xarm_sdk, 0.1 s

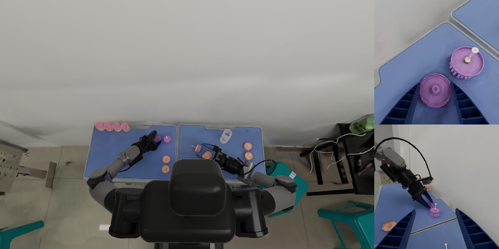R 301 -78 199, 46 89 1, 88 -46 9, 66. L 428 209 19, 53 -47 -71, -67 -74 -1, 50. Camera 19 -4 1364, 36 0 -93, -1 -100 -1
right.set_servo_cartesian([301.4, -78.5, 198.5, 85.6, -84.9, 156.8])
right.set_gripper_position(546)
left.set_servo_cartesian([428.5, 208.9, 19.5, -179.2, -45.0, -42.5])
left.set_gripper_position(412)

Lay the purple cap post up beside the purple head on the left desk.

right.set_servo_cartesian([301.6, -78.5, 198.6, 86.2, -84.8, 156.2])
right.set_gripper_position(549)
left.set_servo_cartesian([428.5, 209.1, 15.4, -179.7, -44.9, -42.0])
left.set_gripper_position(107)
